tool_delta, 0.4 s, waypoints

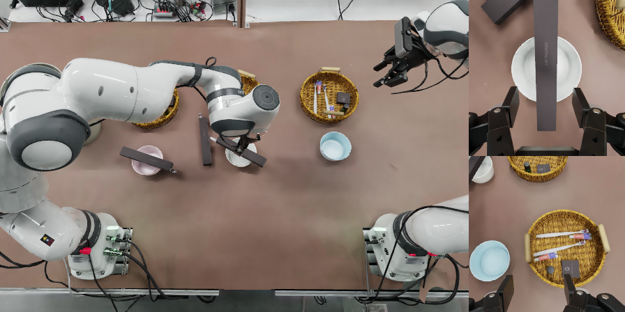R 468 783 575, -41 91 6, 16 0 99, 60. L 26 922 391, -12 99 7, 51 0 86, 59. Camera 1054, -1 94 35, 100 1 0

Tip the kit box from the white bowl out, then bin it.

R500500500500500500501 L499501502500500500501
